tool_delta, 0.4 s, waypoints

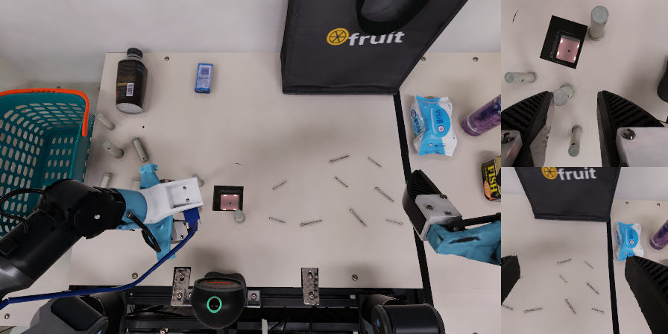R 259 359 90, -1 64 77, 100 -2 3, 96. L -131 589 85, 35 93 11, 26 2 -97, 38. Camera 691, -1 96 29, 100 1 0

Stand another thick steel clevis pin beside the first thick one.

R500500500 L437495507507497472501
